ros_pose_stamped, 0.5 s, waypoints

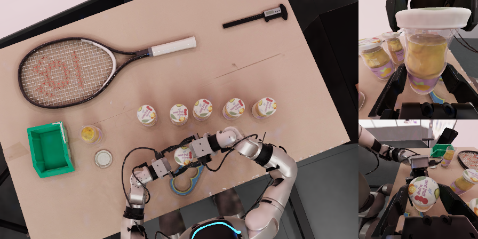R 258 3 163, -6 90 -42, 100 6 -2, 58. L 260 -4 97, 17 -98 -8, -99 -17 0, 60. Camera 250 20 1392, 10 -3 -99, -32 -95 0
right_pose: {position: {x: 0.2583, y: 0.0030, z: 0.1632}, orientation: {x: -0.581, y: -0.611, z: -0.363, w: 0.397}}
right_gripper: {position: 0.0585}
left_pose: {position: {x: 0.2603, y: -0.0043, z: 0.0975}, orientation: {x: 0.562, y: -0.475, z: 0.519, w: 0.434}}
left_gripper: {position: 0.0603}

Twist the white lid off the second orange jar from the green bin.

right_pose: {position: {x: 0.2549, y: 0.0043, z: 0.1745}, orientation: {x: -0.483, y: -0.689, z: -0.302, w: 0.449}}
right_gripper: {position: 0.0442}
left_pose: {position: {x: 0.2554, y: -0.0043, z: 0.0972}, orientation: {x: 0.486, y: -0.546, z: 0.446, w: 0.516}}
left_gripper: {position: 0.0436}
